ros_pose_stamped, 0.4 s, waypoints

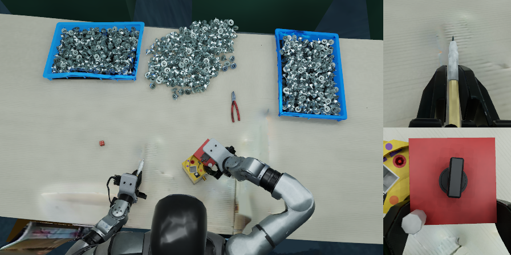R 281 -74 111, 33 38 -87, 77 -63 1, 72. L 229 179 35, 86 -19 -47, -21 -98 1, 10. Camera 42 -8 1158, 31 1 -95, 7 -100 1
right_pose: {position: {x: 0.2811, y: -0.0743, z: 0.1111}, orientation: {x: -0.872, y: -0.415, z: -0.237, w: 0.105}}
right_gripper: {position: 0.0725}
left_pose: {position: {x: 0.2294, y: 0.1787, z: 0.0354}, orientation: {x: 0.853, y: -0.089, z: 0.511, w: 0.057}}
left_gripper: {position: 0.0102}

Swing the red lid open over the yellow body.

right_gripper: {position: 0.0314}
left_pose: {position: {x: 0.2307, y: 0.1919, z: 0.0087}, orientation: {x: 0.855, y: -0.073, z: 0.512, w: 0.042}}
left_gripper: {position: 0.0000}
